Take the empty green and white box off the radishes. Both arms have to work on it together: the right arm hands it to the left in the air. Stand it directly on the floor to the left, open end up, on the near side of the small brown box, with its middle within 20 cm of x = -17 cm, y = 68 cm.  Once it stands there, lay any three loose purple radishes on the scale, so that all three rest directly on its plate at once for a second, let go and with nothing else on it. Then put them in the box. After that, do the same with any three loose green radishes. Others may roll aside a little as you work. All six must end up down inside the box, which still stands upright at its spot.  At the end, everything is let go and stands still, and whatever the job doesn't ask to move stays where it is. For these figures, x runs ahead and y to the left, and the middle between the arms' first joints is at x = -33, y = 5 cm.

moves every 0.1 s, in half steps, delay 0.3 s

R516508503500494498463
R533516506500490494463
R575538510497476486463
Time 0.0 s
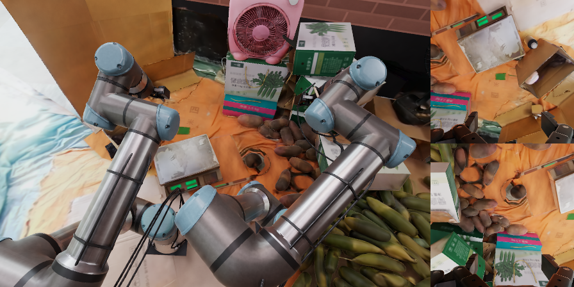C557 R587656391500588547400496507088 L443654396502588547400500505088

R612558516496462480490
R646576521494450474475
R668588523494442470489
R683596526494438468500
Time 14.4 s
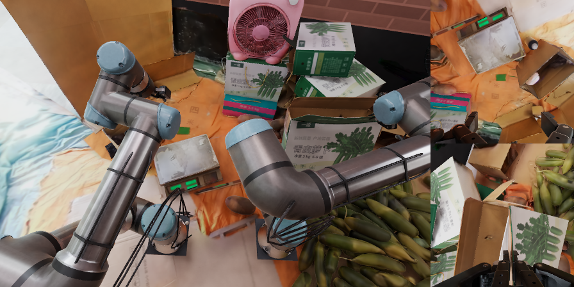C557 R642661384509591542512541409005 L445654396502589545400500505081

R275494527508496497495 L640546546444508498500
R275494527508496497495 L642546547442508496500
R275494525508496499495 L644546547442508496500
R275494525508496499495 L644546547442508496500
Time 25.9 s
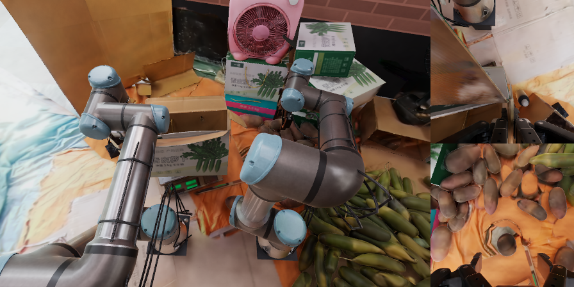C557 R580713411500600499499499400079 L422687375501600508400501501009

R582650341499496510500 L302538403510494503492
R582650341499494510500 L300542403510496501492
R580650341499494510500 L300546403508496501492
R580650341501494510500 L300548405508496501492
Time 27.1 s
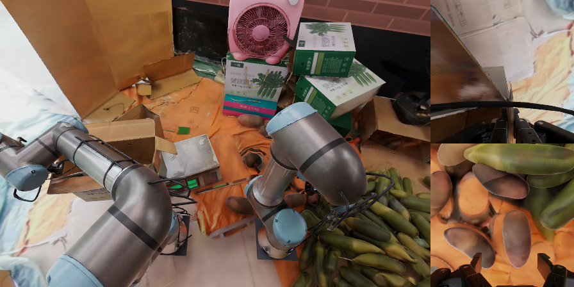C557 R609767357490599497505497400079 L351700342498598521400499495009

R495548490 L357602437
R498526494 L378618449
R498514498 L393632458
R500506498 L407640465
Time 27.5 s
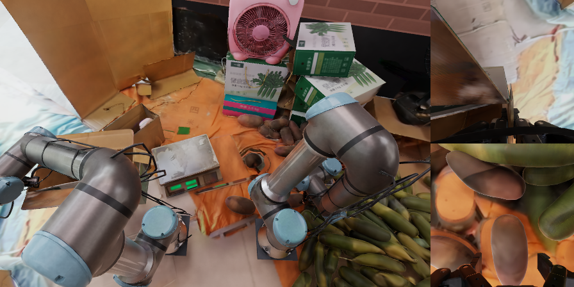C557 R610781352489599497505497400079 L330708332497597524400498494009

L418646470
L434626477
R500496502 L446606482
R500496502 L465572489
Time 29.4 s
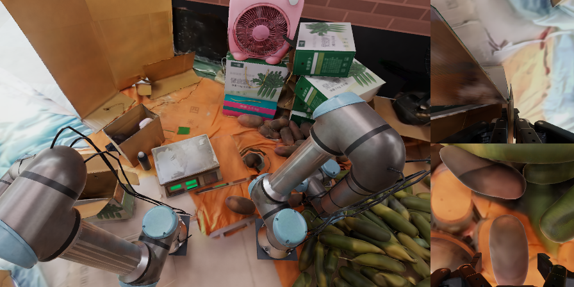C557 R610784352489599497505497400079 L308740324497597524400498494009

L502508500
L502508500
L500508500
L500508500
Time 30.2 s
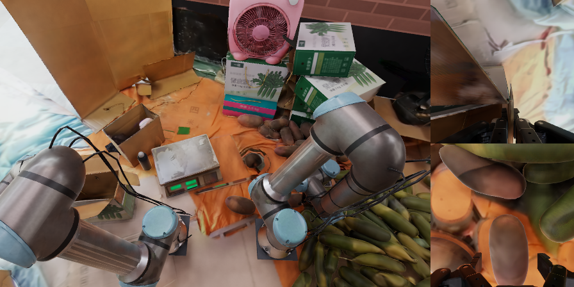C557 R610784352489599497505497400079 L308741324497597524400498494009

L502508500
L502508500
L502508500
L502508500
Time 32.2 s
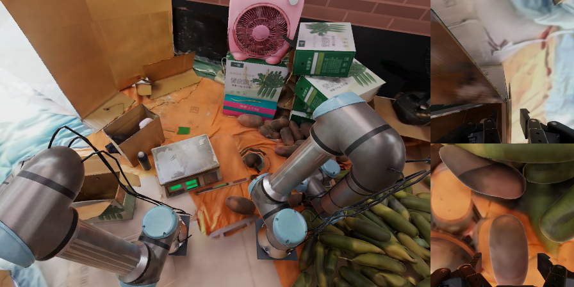C557 R610784352489599497505497400079 L308743324496597525400498494038

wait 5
L500482500
L500462500
L502420502
L502384502
L529370532490498499540
L555366560482496497540
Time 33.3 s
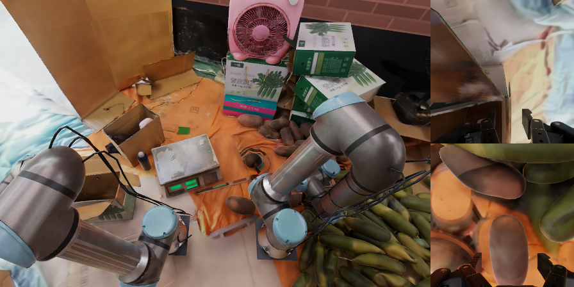C557 R610784352489599497505497400079 L308741324496597525400498494041

L586374596472494496540
L607382620463492495540
L621388635460492495534
L627392643455492493519
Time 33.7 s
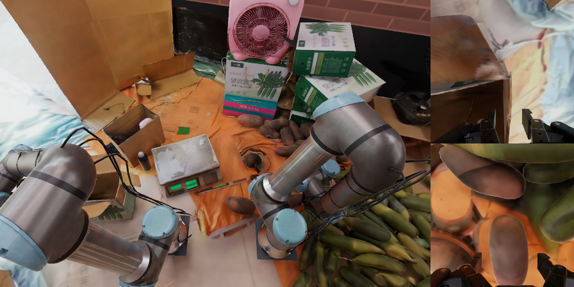C557 R610784352489599497505497400079 L310727327497598521400498493048

L627398641458492495507
L625402637458492495507
L603418613466492497500
L583434590472494496500
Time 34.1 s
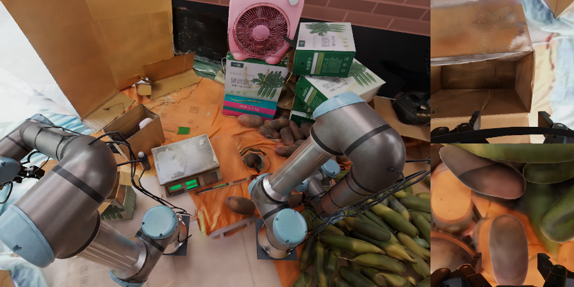C557 R610784352489599497505497400079 L324713343499600505400500490084

L555456558482496497500
L533474536488498499500
L517486519494500500500
L509494509
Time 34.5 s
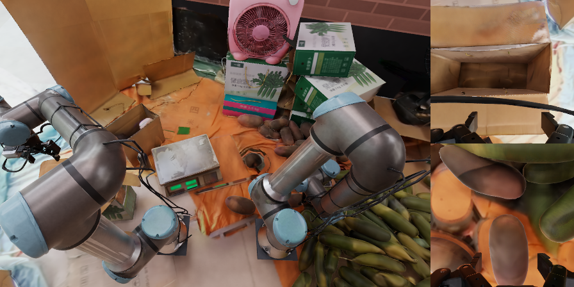C557 R610784352489599497505497400079 L337703357501599490401500487088

L504498504
hold
hold
hold
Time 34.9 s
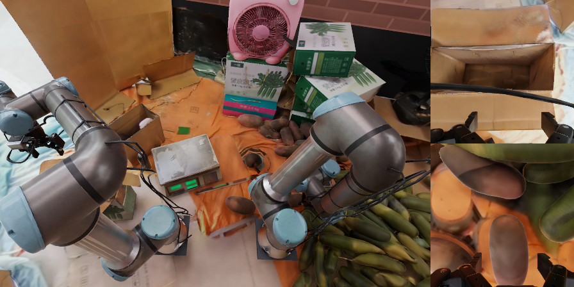C557 R610784352489599497505497400079 L340700361502599486401500487088

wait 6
R494506496500492500508
R487514493500484502508
R483526491500482502508
R481538491500482502508
R483550493500486500500
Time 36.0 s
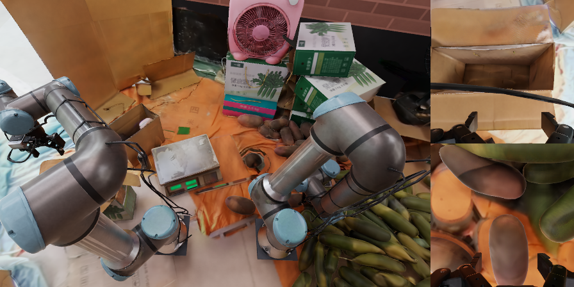C557 R610784352489599497506497400079 L340700361501599486401500487088

R485556493500492500500
R488562495
R490564495
R490562497
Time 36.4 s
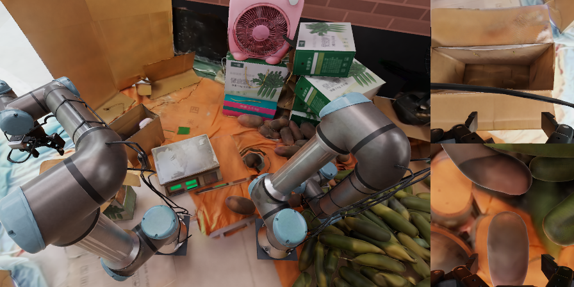C557 R608788351488599496513498401087 L340700361501599486401500487088

R490558497
R494542498
R496528498
R498516498
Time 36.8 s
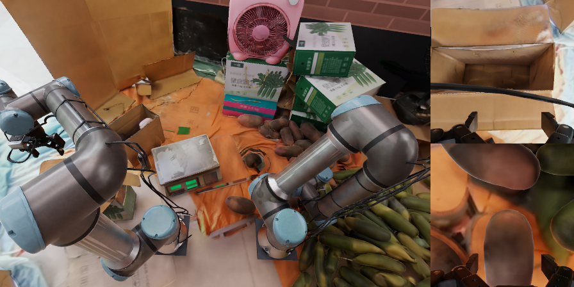C557 R607796350488599496514498401087 L340700361501599486401500487088

R498508498
R500504500500500500460
R500502500500500500460
R500500500500500500460
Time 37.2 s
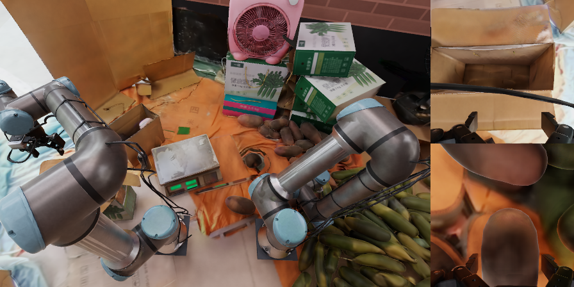C557 R606800350488599496514498401087 L340700361501599486401500487088

hold
R500498500500500500460
R500498500500500500460
R500500500500500500460
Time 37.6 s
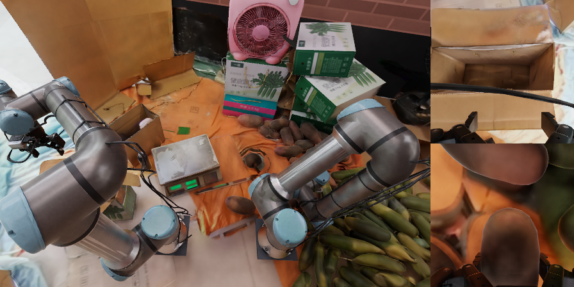C557 R606800350488599496514498401073 L340700361501599486401500487088

R500500500500500500460
hold
hold
hold
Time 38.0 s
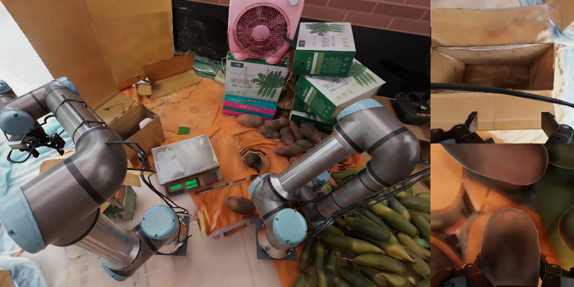C557 R606800350488599496514498401071 L340700361501599486401500487088

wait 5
R502480500
R504462500
R504424504
R504390506500498500490
R475380520500492500490
R446378532500486500490
R399394550500478500490
R361410565500470500490
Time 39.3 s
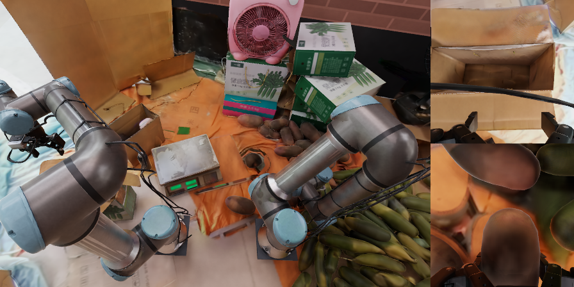C557 R607792351489599496515498401071 L340700361501599486401500487088

R333424575500466500490
R316432582500462500490
R308436585500460500490
R304438587500460500490
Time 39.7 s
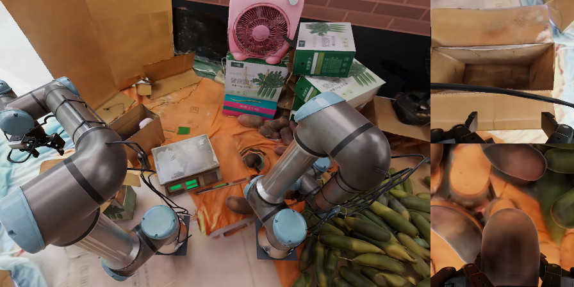C557 R597779356489599495523498403071 L340700361501599486401500487088

R300440585500458500490
R298442584500458500490
R291448576500458500490
R287452568500456500490
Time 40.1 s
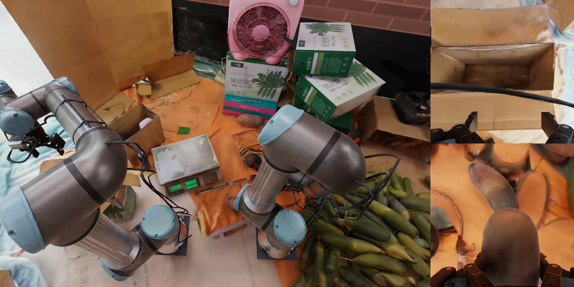C557 R575772366490599493538497408071 L340700361501599486401500487088

R280462557500456502490
R275470545500454502490
R268480534500454502490
R263488526500452500490
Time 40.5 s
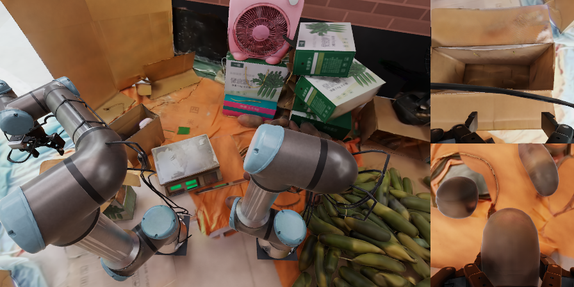C557 R551765376492599492554497416071 L340700361501599486401500487088

R261494518500452500490
R258496514500452500490
R256498513500450500490
R256500513500450500490
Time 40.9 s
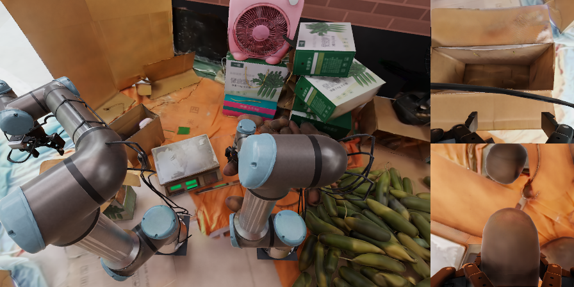C557 R524762381493599490569498428071 L340700361501599486401500487088

R256500511498450500490
R256502511498450500490
R256502511498452500490
R258502510500452500490
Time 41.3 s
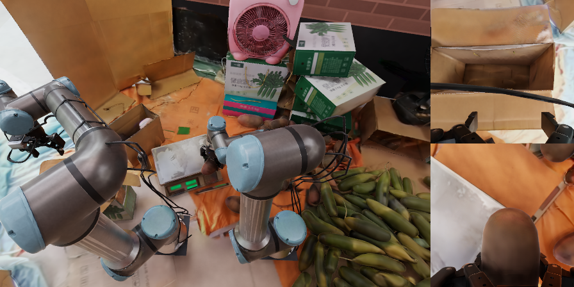C557 R496762384495599489582498443071 L340700361501599486401500487088

R282516509500458500490
R308530509500462500490
R354556507500474500490
R392576506500482500490
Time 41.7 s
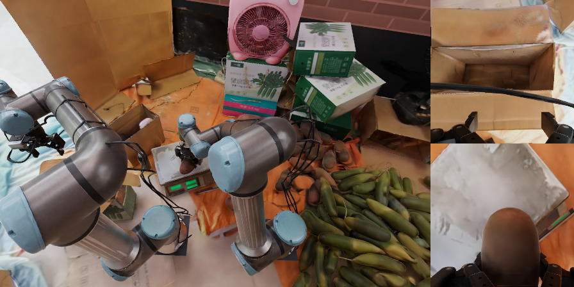C557 R467762386498599488592498461071 L340700361501599486401500487088

R426580506500490500490
R450578506
R468558504
R482538503
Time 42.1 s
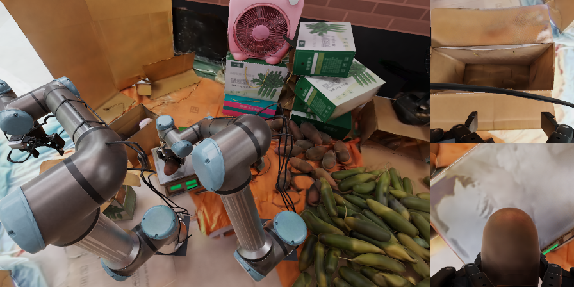C557 R448768387499599488596498473071 L340700361501599486401500487088

R490522501
R494510500
R496504500
hold
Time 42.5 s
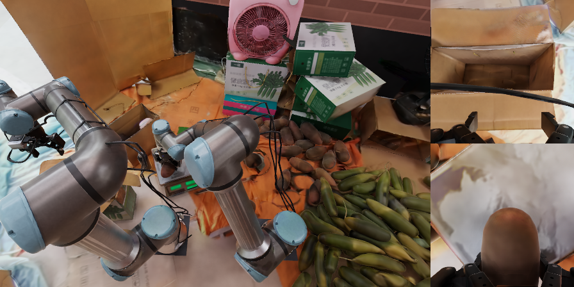C557 R443775387499599488597498475071 L340700361501599486401500487088

hold
hold
hold
hold
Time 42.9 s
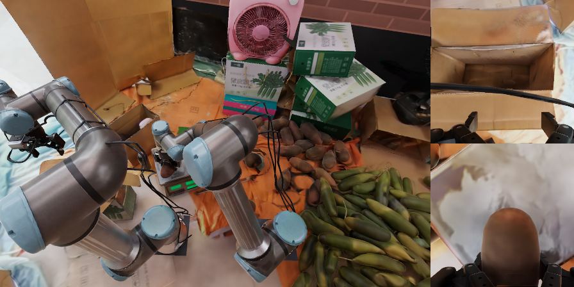C557 R442776388499599488597498475071 L340700361501599486401500487088

R502498500500500500517
R502498500500500500517
R502498500500500500517
R500498500500500500517
R500500500500500500515
hold
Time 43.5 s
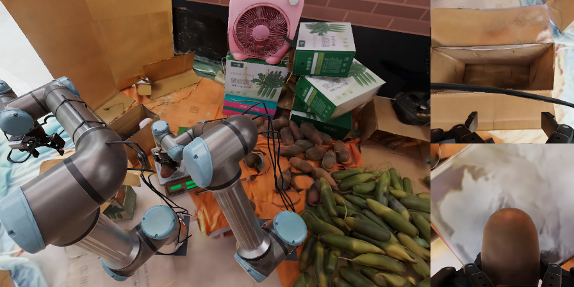C557 R442776388499599488597498475072 L340700361501599486401500487088

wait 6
R500482500
R500462500
R502420500
R502380502
R538380499502502500500
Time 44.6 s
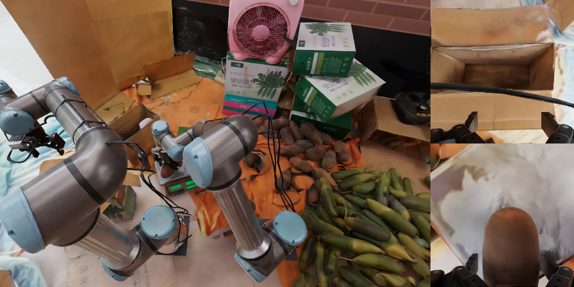C557 R442776387499599488597498475087 L340700361501599486401500487088

R578392496502506500500
R630422494504508500500
R672452491504510500500
R700472489504512500500
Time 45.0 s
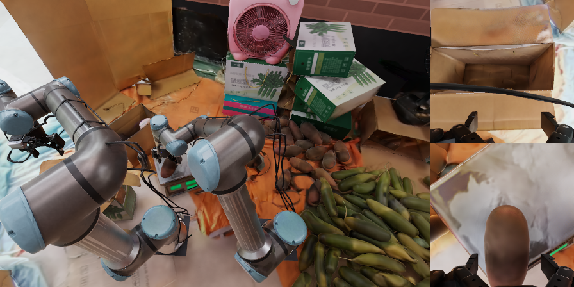C557 R444765387499599488597497475087 L340700361501599486401500487088

R716484488506512500500
R724490485506512500500
R727492485506512498500
R727494485506512498500
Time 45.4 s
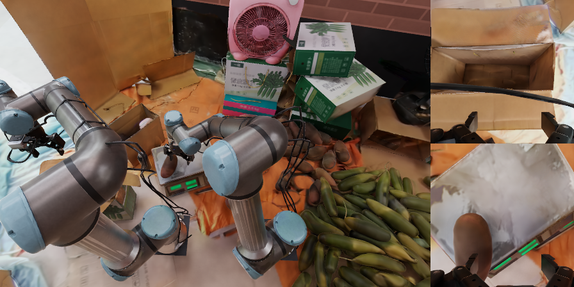C557 R462758386499599489596498471087 L340700361501599486401500487088

R727494483506512498500
R727496483506512500500
R727498483506512500500
R727504483506512500495
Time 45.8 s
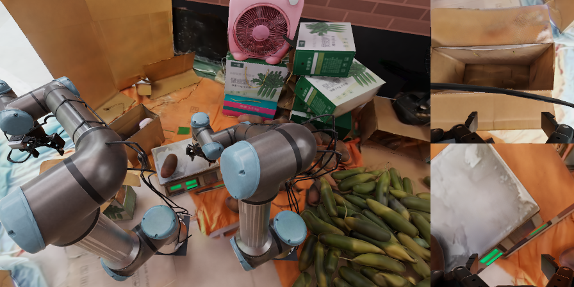C557 R489757385499600491594498466087 L340700361501599486401500487088

R727508483506512500495
R727514483506512498495
R727520483506512498490
R727526483506512498500
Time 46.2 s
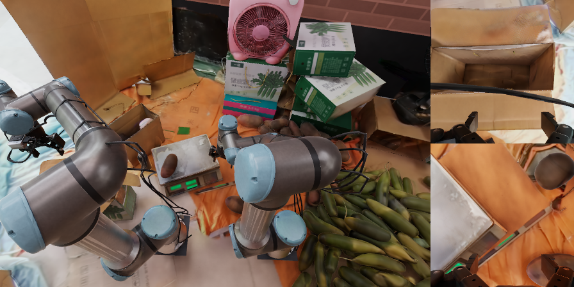C557 R517757383499600493592498461087 L340700361501599486401500487088

R725532483506512498500
R725534483506510500500
R725536483504510500504
R725538483504510500505
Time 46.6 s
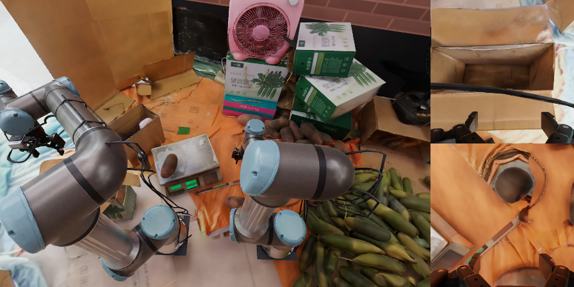C557 R544759382499600496590499457080 L340700361501599486401500487088

R727538483504510500505
R713548482504510498505
R699554483504510498500
R651580486504508498500
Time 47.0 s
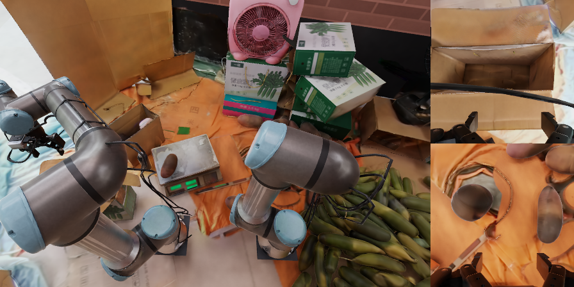C557 R571764380499600498588500453079 L340700361501599486401500487088

R612602490
R570602495
R538596497
R518568497
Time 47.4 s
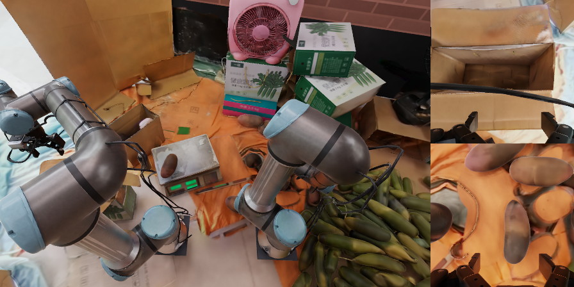C557 R594771378500600499586500449082 L340700361501599486401500487088

R508544497
R504524498
R502510500
R502504500
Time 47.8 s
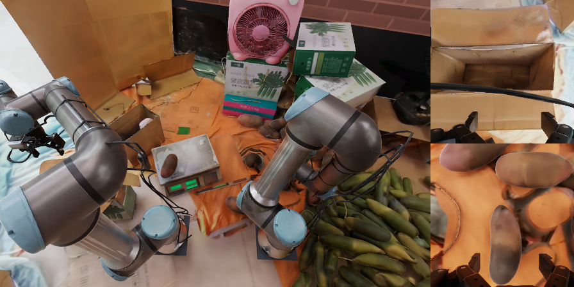C557 R601782378500600500586500449082 L340700361501599486401500487088

hold
hold
hold
R498510502
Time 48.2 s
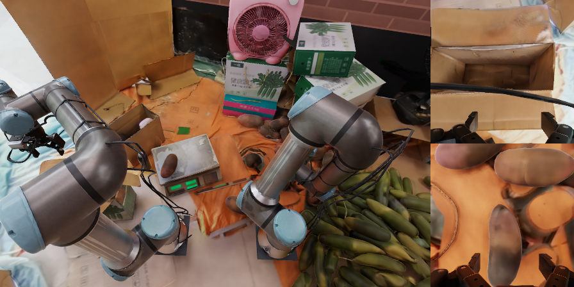C557 R601784378500600500586500449082 L340700361501599486401500487088

R496522504
R496536506
R494548506
R496556506
R496560504
R498562502
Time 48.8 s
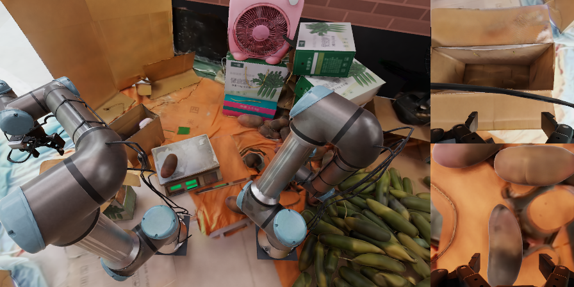C557 R601786378500600500586500448082 L340700361501599486401500487088

R498564502
R498562502
R498558502
R500542502
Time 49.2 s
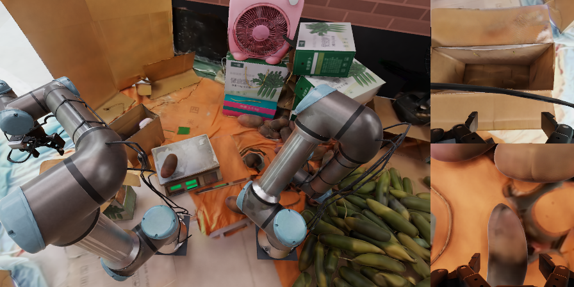C557 R600793378500600500586500448082 L340700361501599486401500487088

R500528500
R500516500
R500508500
R500504502500498500460
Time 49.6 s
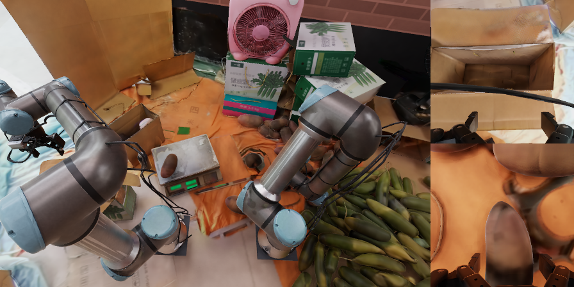C557 R600800378500600500586500448082 L340700361501599486401500487088

R500502502500498500460
R500500502500500500460
hold
R498500500500500500460
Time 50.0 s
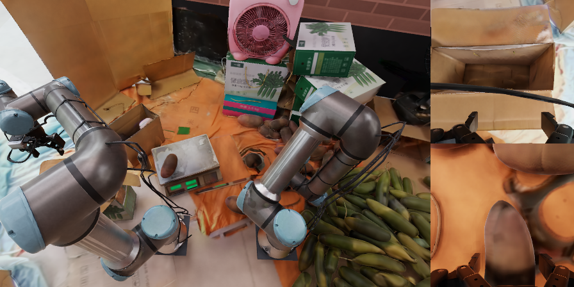C557 R600802378500600500586500449082 L340700361501599486401500487088

R498500500500500500460
R500500500500500500460
R500500500500500500460
hold
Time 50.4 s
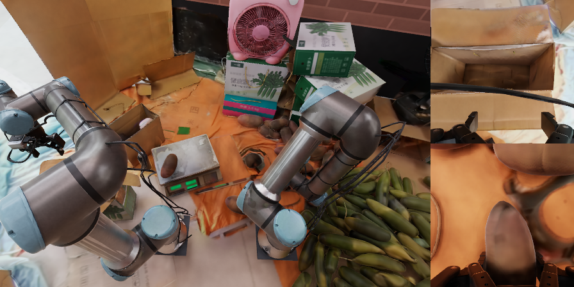C557 R600802379500600500586500449064 L340700361501599486401500487088

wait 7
R500482498
R500462500
R498424500
R494390502
R467374511500496500490
R439370517500492500490
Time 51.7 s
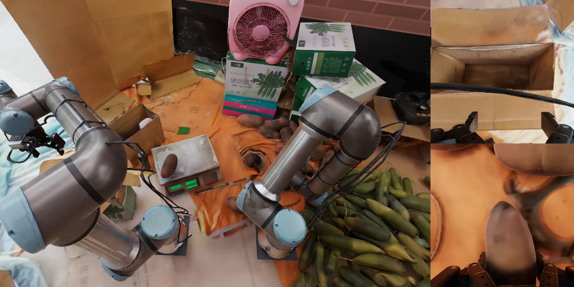C557 R600800379500600500586500449064 L340700361501599486401500487088

R394382530500488500490
R361394541500484500490
R333404549500480500490
R318410554500478500490
